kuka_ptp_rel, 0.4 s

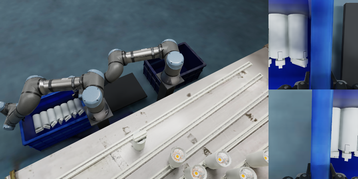R joints -206 -186 -39 -45 90 65, -471 -968 283, 0 0 -100, 2 100 0, 31. L joints 156 -190 -30 -51 90 67, -451 -390 279, 1 1 -100, 2 100 1, 35. Camera 570 -327 1803, -47 25 -85, 48 88 0

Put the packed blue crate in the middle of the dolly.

R: PTP_REL {A1 0.11, A2 0.42, A3 -0.29, A4 -0.18, A5 0.02, A6 0.09}
R: GRIP(25.4)
L: PTP_REL {A1 0.03, A2 -2.37, A3 4.20, A4 -1.85, A5 -0.01, A6 0.05}
L: GRIP(34.5)
